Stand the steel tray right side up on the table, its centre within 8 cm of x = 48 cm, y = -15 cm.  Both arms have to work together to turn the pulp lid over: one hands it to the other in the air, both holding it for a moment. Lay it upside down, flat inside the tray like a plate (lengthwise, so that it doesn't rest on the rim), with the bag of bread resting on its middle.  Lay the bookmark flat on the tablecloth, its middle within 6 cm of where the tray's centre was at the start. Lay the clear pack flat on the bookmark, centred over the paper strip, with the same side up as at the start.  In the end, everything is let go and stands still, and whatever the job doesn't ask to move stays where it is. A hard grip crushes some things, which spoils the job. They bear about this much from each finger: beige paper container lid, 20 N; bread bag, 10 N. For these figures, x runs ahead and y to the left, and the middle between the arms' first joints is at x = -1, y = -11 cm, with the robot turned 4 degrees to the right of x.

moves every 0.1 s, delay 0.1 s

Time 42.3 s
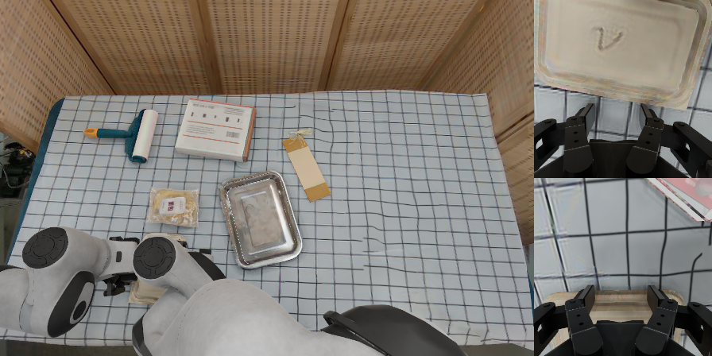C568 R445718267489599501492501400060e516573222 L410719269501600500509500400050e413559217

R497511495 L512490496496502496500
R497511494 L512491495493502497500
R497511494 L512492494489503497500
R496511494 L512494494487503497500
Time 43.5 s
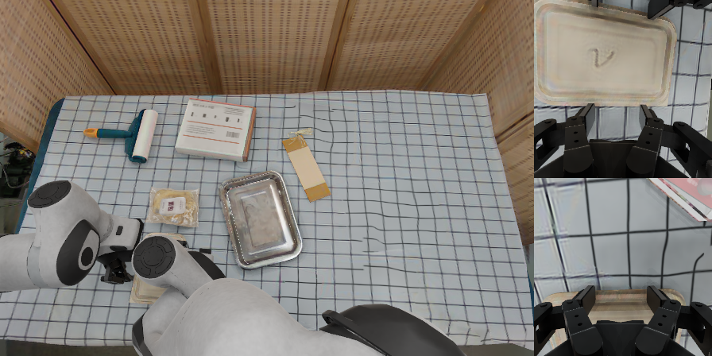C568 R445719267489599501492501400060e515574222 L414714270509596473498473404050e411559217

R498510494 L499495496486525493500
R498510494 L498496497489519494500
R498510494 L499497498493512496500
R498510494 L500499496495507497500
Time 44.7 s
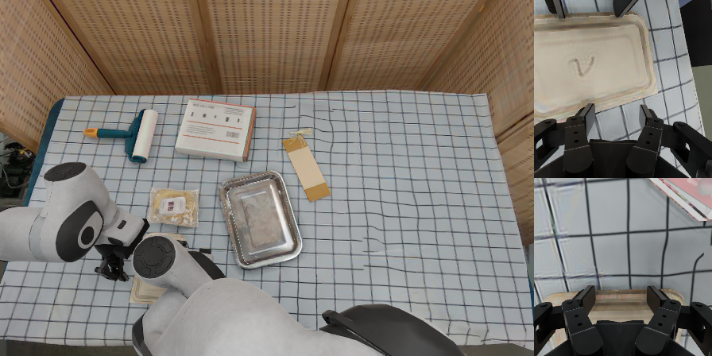C568 R445719267489599501492501400060e515574222 L414713269507591459473463411050e406562220

R498510494
R498503495 L497499500505496502500
R499497496 L494499500510492504500
R499491497 L491499501514488506500
R500484498 L489499498517486508500
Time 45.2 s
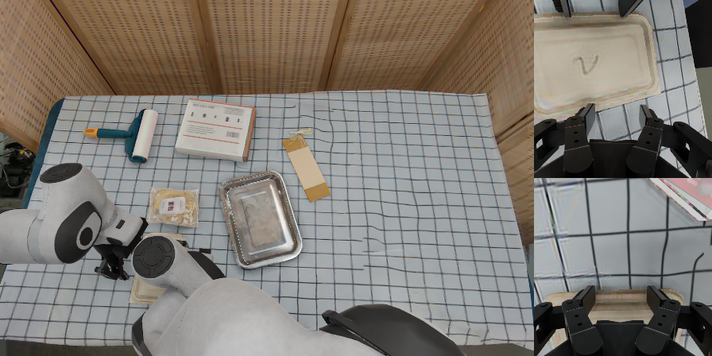C568 R445719267490599501492500400060e515574222 L414713270508593463476466409050e407562219

R505483499 L489498495518485509500
R510482500500498500500 L489498494518485510500
R516485501500497500500 L488498493518485511500
R521487501500496500500 L487498493518485511500
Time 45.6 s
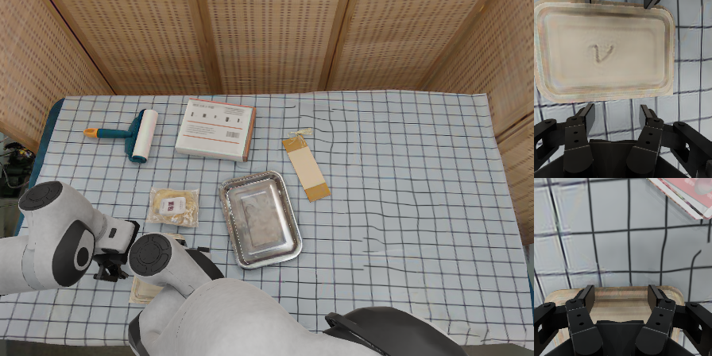C568 R444717267490600501492500400060e516573222 L411713271508598480491481402050e413558215

R520493500500496500500 L488499494517485511500
R517498499500497501500 L489500494517485510500
R511502497 L492504495512489508500
R507504497 L495509495508493505500
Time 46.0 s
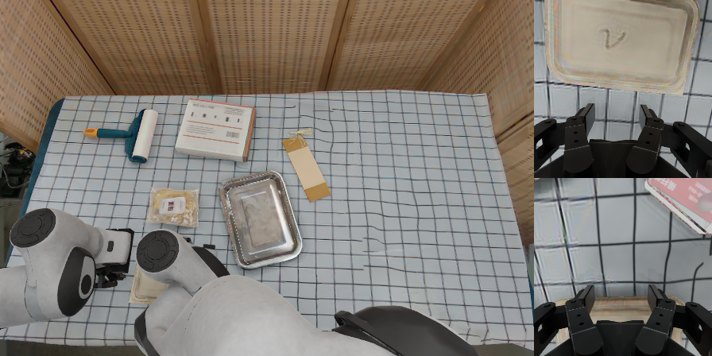C568 R448717268491600500493500400060e517572222 L408713271501600496504496400050e419556213

R504504498500498502500 L500511497505495502500
R502505499501498502500 L507512501504496499500
R501505500501498503500 L510512503503497498500
R500504501501498503500 L510510506503498498500
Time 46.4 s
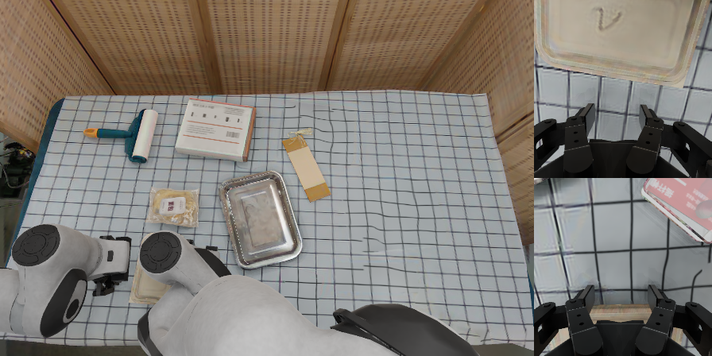C568 R449719267492600500494499400060e517573223 L405715268496600499508499400050e416557213

R500504501501498503500 L509509507503498498500
R500504501501498503500 L509508507503498497500
R500506501501498503500 L509508507503498497500
R500507501501498503500 L509508506503499497500
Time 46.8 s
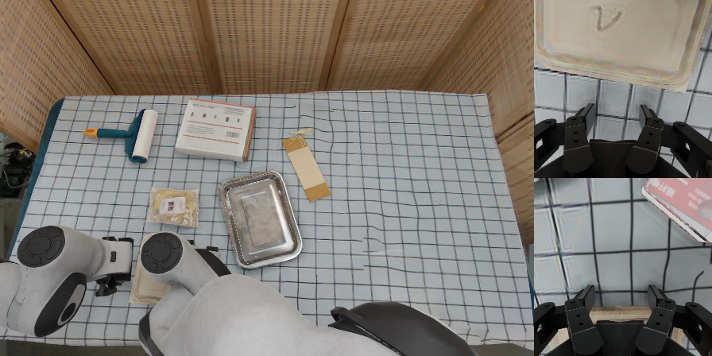C568 R449720267492600500493499400060e517573223 L405718268496600499509499400050e412559215

R500507501501498503500 L509508506503499497500
R500507501501498502500 L509508506503499497500
R500507501501498502500 L509506506503498498500
R500507501501498502500 L509505506503498498500
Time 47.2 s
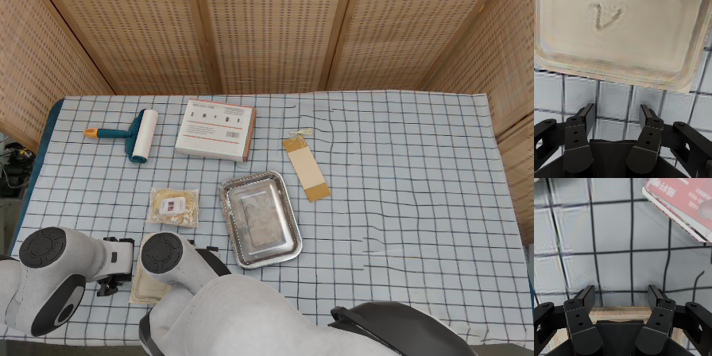C568 R449720267492600500493499400060e517573223 L405719268496600499508500400050e410560217

R498507501501498502500 L509504506502498498500
R496507501501498502500 L509504506502498497500
R493507501501498502500 L509504506502498497500
R491506501501498502500 L509504506502498497500
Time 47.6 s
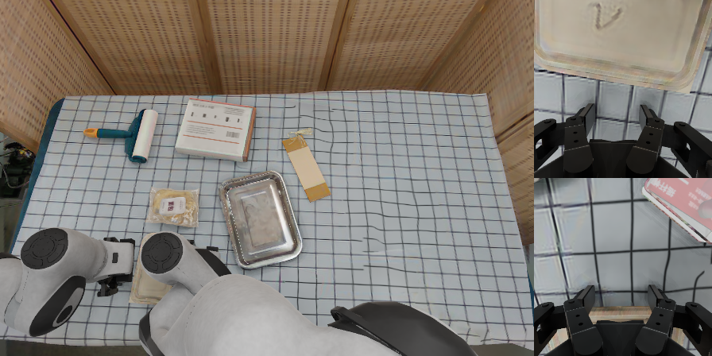C568 R449720267492600500493499400060e517573223 L405719268495600500508500400050e410560217

R489506502501498502500 L509504506502498497500
R487506502501498502500 L509504506502498497500
R485506502501498502500 L509504506502498497500
R483506502501498502500 L509504506502498497500e488505503
R483506501501498502500 L509504506502498497500e488505503
R483506501 L509504506502498497500
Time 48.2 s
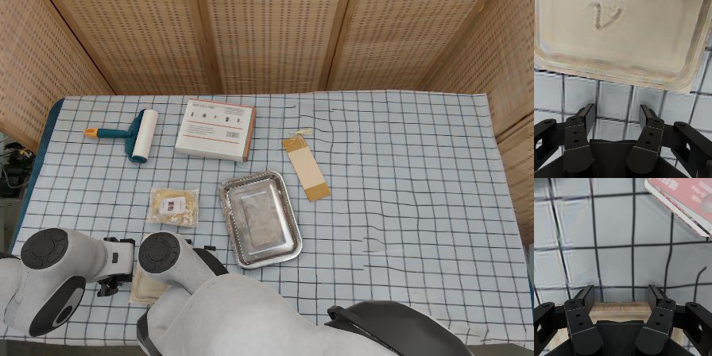C568 R448720268491600500494499400060e516574223 L405719268495600500508500400050e410560217

R484506501 L509504505502499497500
R484506500 L509504505502499497500
R485506500 L509504505502499497500
R486506500 L509504505501498497500
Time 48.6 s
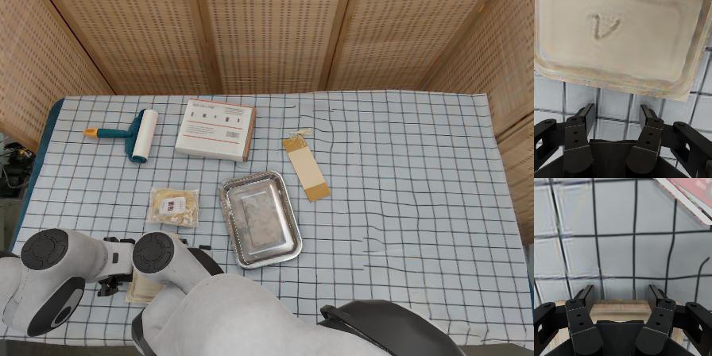C568 R445720268491600500495500400060e515575223 L405719269495600500508501400050e410560217

R489505500 L509504505501498496500
R492504500 L509504505501498496500
R494504499 L509504505501498497500
R496504499 L509504505501499497500
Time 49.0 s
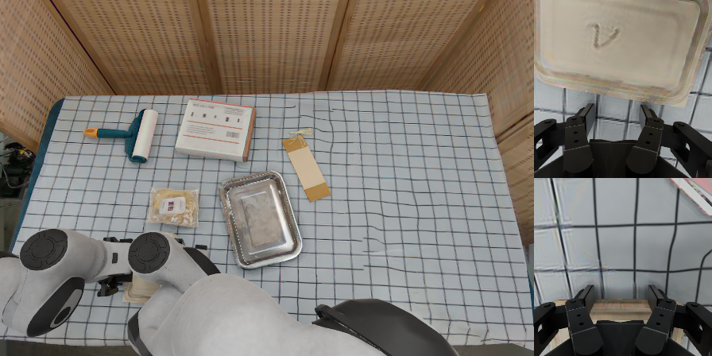C568 R443720268490600501496500400060e514575223 L405719269495600501509501400050e409560217

R496504499 L509504505501499497500
R496504499 L509504505501499497500
R496504499 L509504505501499497500
R496504499 L509504505501499497500
R496504499 L509504505501499497500
R496504499 L509504505501499497500
R496504499 L509504505501499497500
R496504499 L509504505501499497500
R496504499 L510504504501499497500
R496504499 L512503503501499497500
R496504499 L513502503501499497500
R496504499 L514501502501499497500
R496504499 L514501502501499497500
R496504499 L513501501501499497500
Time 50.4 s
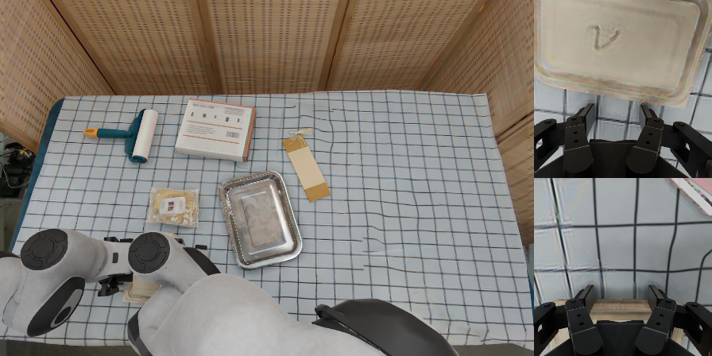C568 R443720268490600501496500400060e514575223 L406719269496600501508501400050e409560217

R496504499 L512499501500498495500
R496504499 L512497501499498494500
R496504499 L512496500498499492500
R495504499 L513495499498500492500
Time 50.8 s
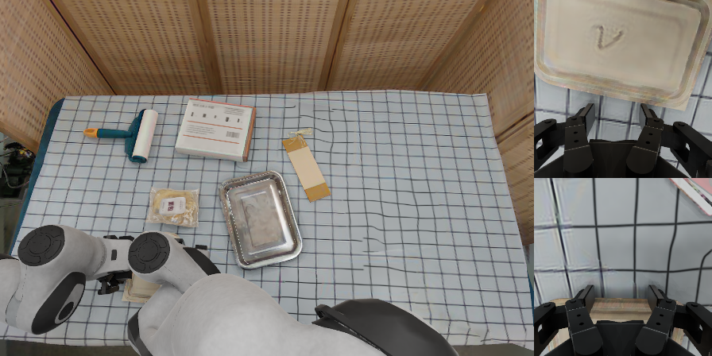C568 R443720268490600501495500400060e514575223 L406719270498600499510500401050e409560216

R495504499 L513493498497501493500
R495504499 L513492497495501494500
R495504499 L513492496491502495500
R495504499 L513493496488502495500
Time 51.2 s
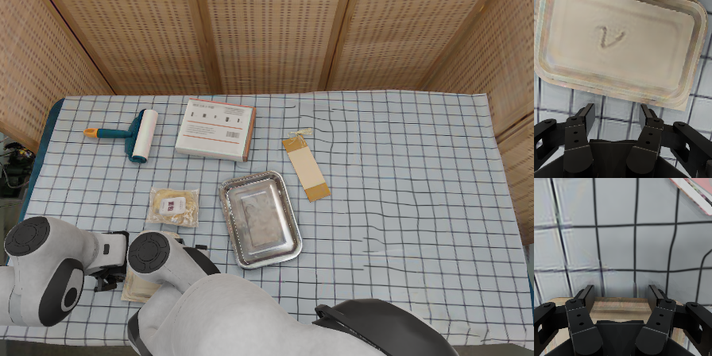C568 R443720268490600501495500400060e514575223 L406716270505600495511495401050e408559213

R496504499 L514494497485502495500
R496504499 L514495497484502495500
R496504498 L514497498485505494500
R496504498 L515499499487509493500
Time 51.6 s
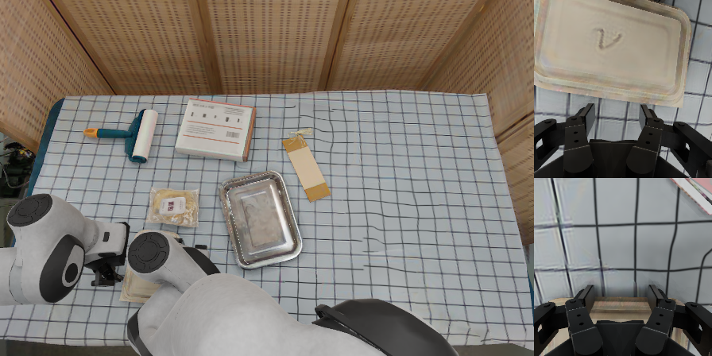C568 R443720268490600501495500400060e514575223 L407714269506598481508481402050e408559213

R496504498 L515500500488514492500
R497504498 L514500500490518492500
R497505498 L511500501489522491500
R497505498 L508500501488524492500
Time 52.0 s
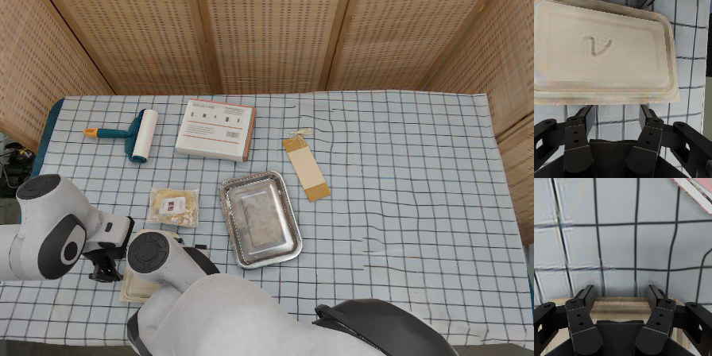C568 R442720268490600501495500400060e514575223 L409712270508595469494470405050e404561215

R497505498 L505501500491518494500
R497505498 L506503500494511495500
R497505498 L507505499497505496500
R497505498 L507505498498503497500
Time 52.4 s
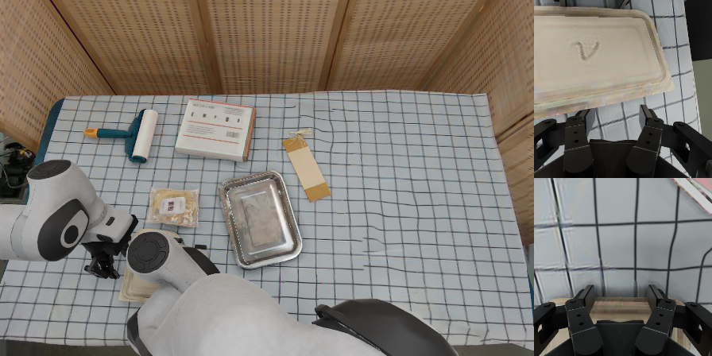C568 R442720268490600501495500400060e514575223 L408711270507592461478463410050e400564217

R497505498 L507505498499503498500
R497505498 L508505498499503498500
R497505498 L508504498
R497505498 L508503497
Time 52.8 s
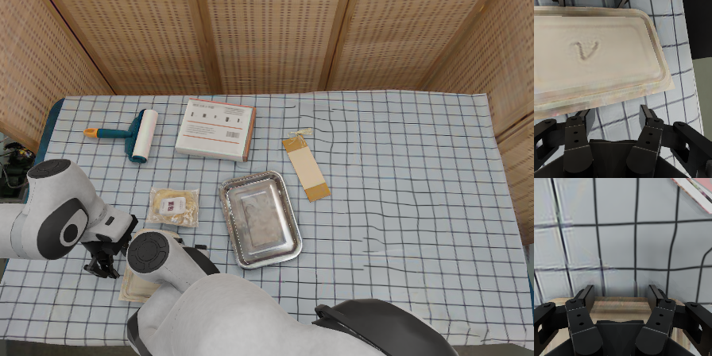C568 R442720268490600501495500400060e514575223 L408712270507591460476463410050e399564217

R497505498 L508503497
R497505498 L508503497
R497504498 L508501496492502490500
R497503498 L507498496486503482500
R497503498 L508497496482500472500
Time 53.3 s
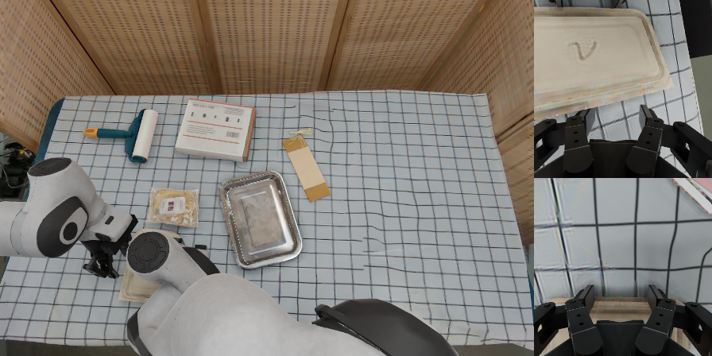C568 R442720268490600501495500400060e514575223 L408711270509590457473461412050e397566218

R498502498 L508498498482495465500
R498502498 L509499500484489461500
R498501498 L509500501486485459500
R498500498 L510497503485474472500
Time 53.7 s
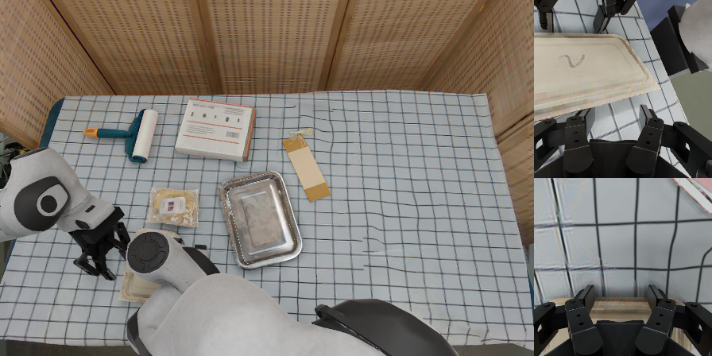C568 R442719268490600501495500400060e514575223 L409709268534575443463455419050e384575220

R499500498 L510493504481465486500e473526497
R499499498 L510489505477459498500e490508495
R499499498 L508484505474458506500
R500498498 L506483506473458510500
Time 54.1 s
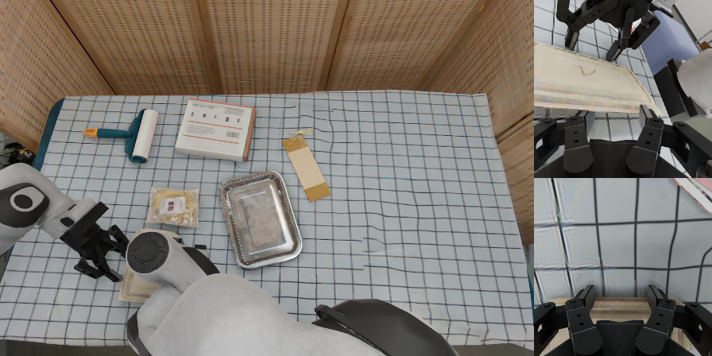C568 R442719268490599501495500400060e514575223 L413709268565555448481445419050e373585220

R500498498 L504483507472458511500
R502498498 L503484506472457512500
R503497498 L502486505472457514500
R504497497 L502488504472456515500
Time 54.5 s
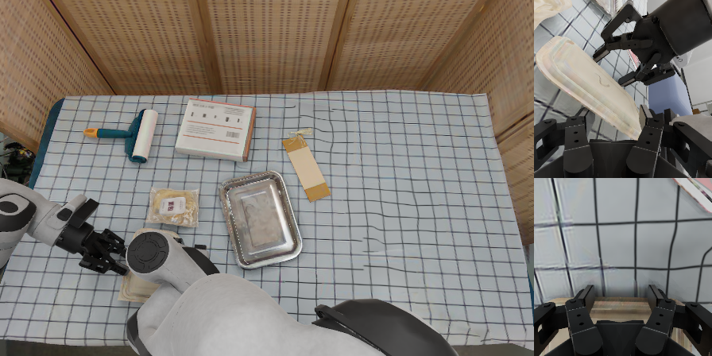C568 R442719268490599501495500400060e514575223 L416706271581546462515423438050e374584218

R505497497 L502489503471456516500
R507496497 L502490501471456516500e544454486
R508496497 L502491500471457516500e552451488
R509496497 L499494496479469514500
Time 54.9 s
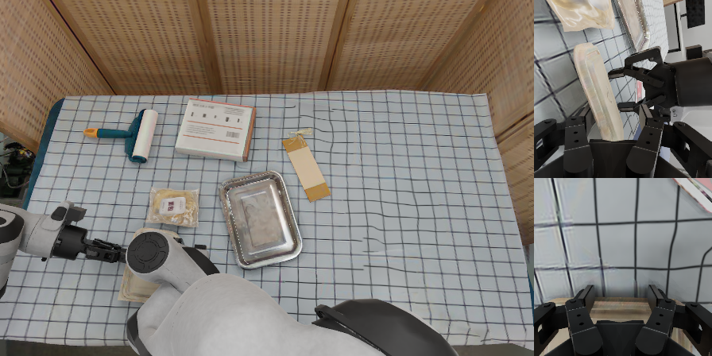C568 R442719268490599501495500400060e514575223 L419703274588545485540412475050e378578215

R510496497 L496496493487482512500
R510496497 L494498493493490510460
R510496497 L493500495496494508460
R510496497 L494501497497495507462
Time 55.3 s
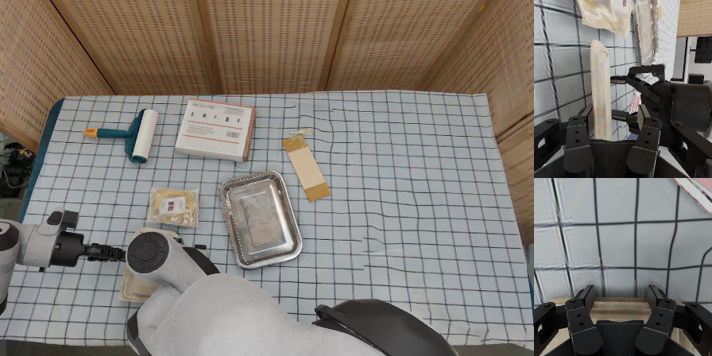C568 R442719268490599501495500400060e514575223 L419701274587548494548412494042e385571213

R510496497 L494502497497496506471
R509495498 L495501497498497505480
R506494499 L496500498499498504489
R503494499 L498499499
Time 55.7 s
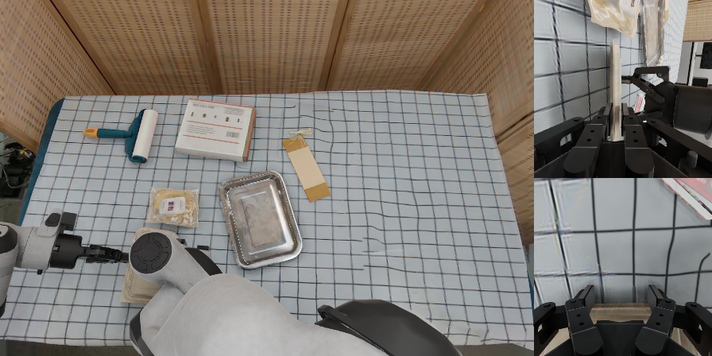C568 R444720268491600500495500400060e515575223 L418702273586551496551414498009e387570213

R501494500
R498495500
R498497500
R498499500
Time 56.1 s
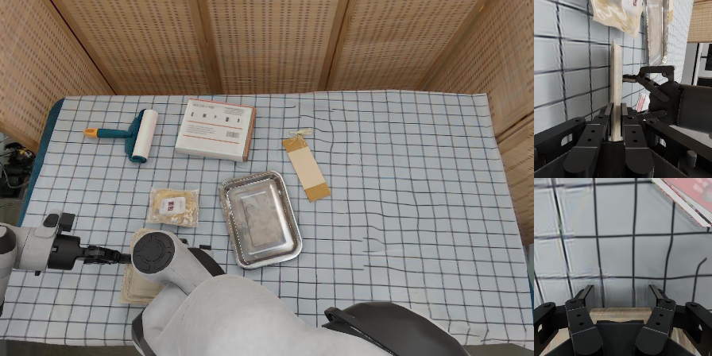C568 R445718268491600500496500400060e516574223 L418702273584554496554416498009e390568213

hold
hold
hold
hold
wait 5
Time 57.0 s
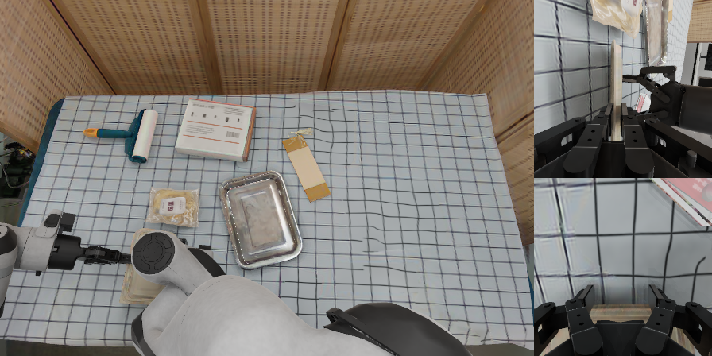C568 R445718268490599501496500400060e516573223 L418702273585553496553415498009e389568213

L499500502
L498500502
L498500502
L498500501
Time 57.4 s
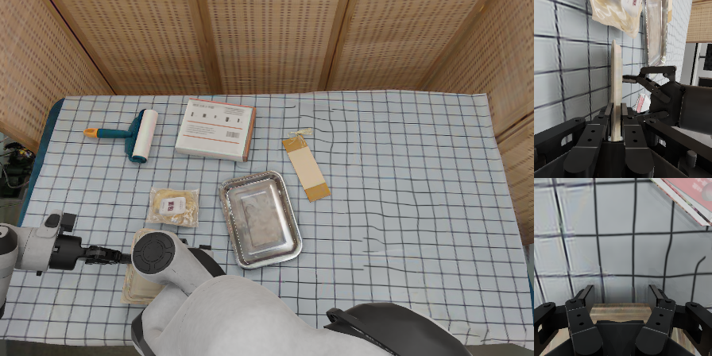C568 R445718268490599501496500400060e516573223 L418702273585553496553415498009e389568213

hold
hold
hold
hold
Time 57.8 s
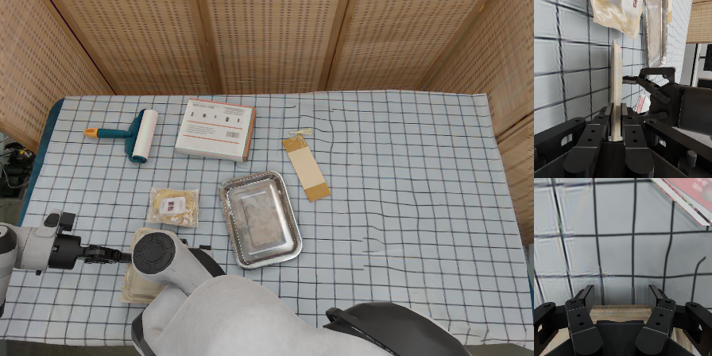C568 R445718268490599501496500400060e516573223 L418702273585553497553415498009e389569213

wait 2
R501493500 L499493500
R504487500 L497487500
R512474499 L495471500500501497500
R519461498 L493455499500501494500
R534461487496511499525 L492441499499501491500
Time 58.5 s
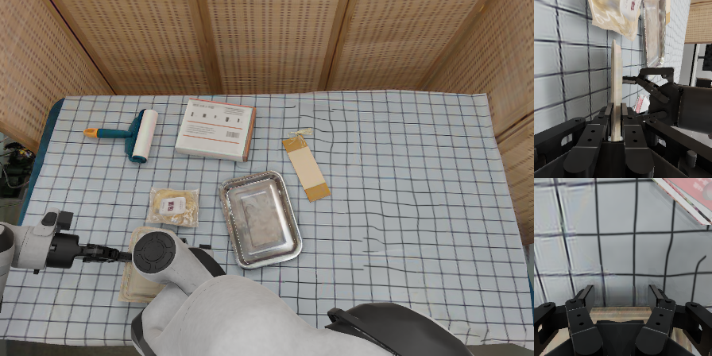C568 R445717268489599501496500400060e517572222 L417700274586551497551414498009e389568212

R547466476492523497525 L491434500499500490500
R556476464489533496521 L503438511499499489500
R560484457487539495512 L515445522498498488500
R561489454487542495500 L530459534498498487500
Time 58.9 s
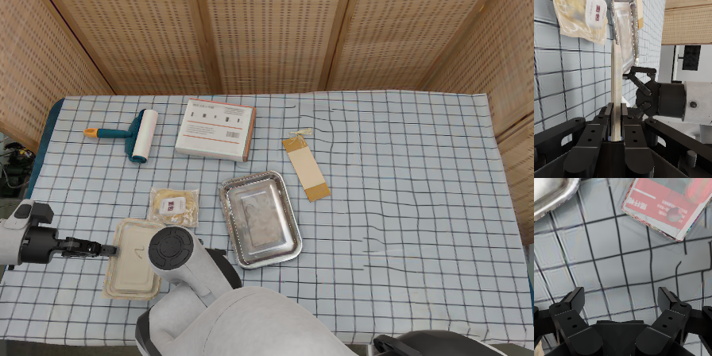C568 R455710265489599497474494404083e524566217 L415684276591542498542409498009e393565210

R560490453486544495500 L540470542498498487500
R545489465490532496500 L545478546498498486500e490512520
R529488476494519497500 L546482549498498485500e485517524
R515488486497510498500 L545484551498498485500
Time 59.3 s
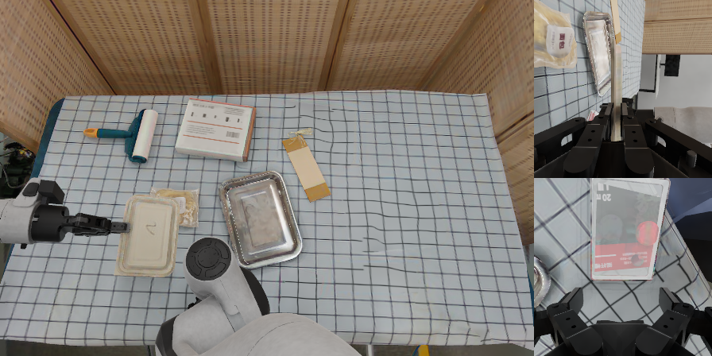C568 R469710255489599489441485420085e530561212 L424675288595531501532405499009e393566213

R507489490498505499500 L543486552498498485500
R505491492498504499500 L529491538498498489500
R504492493498503499500 L517495524498499493500
R504493494 L507497512499499496500
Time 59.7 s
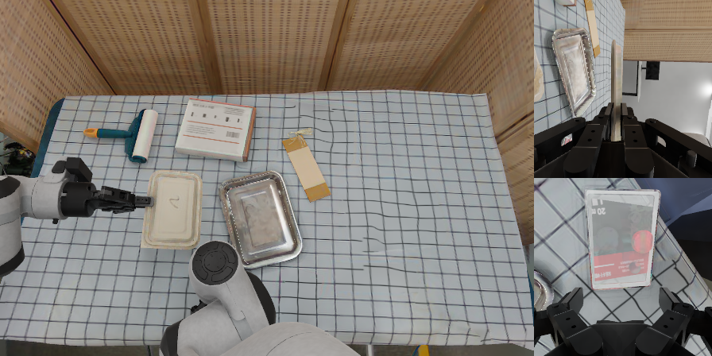C568 R471709253489599489437485424085e532560210 L436672301598520502520402500009e389571219

R503494496 L502496506
R502497498 L501496504
L502496503
L502496502
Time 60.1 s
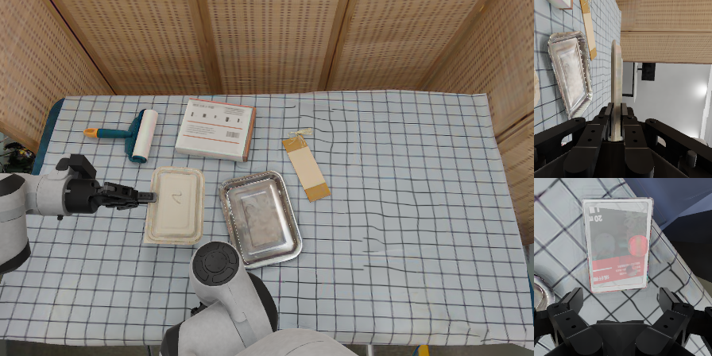C568 R472707252489599488436484425085e534559208 L436672303598517503517402500009e387573220

L502497501
L502497500
L501498499
hold
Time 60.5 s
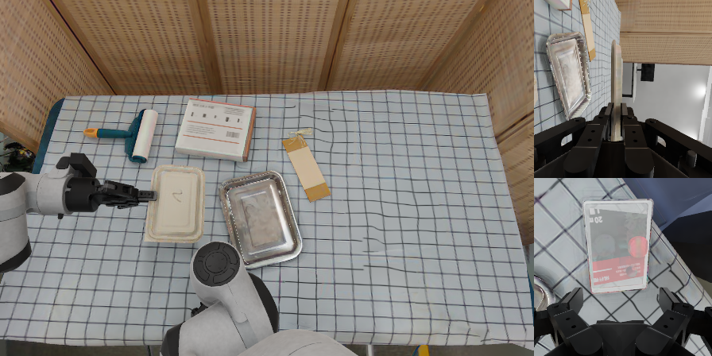C568 R472707252490599488436484425085e534559208 L437671303598517503517401500009e387573220

hold
hold
hold
hold
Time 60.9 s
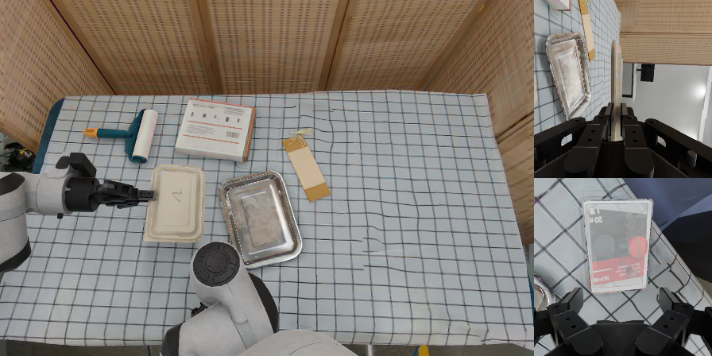C568 R472707252490599488436484425085e534559208 L437671303598517503517401500009e387573220

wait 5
R499500502
R499500502
hold
hold
hold
hold
R500510501
R499520501
R499524502
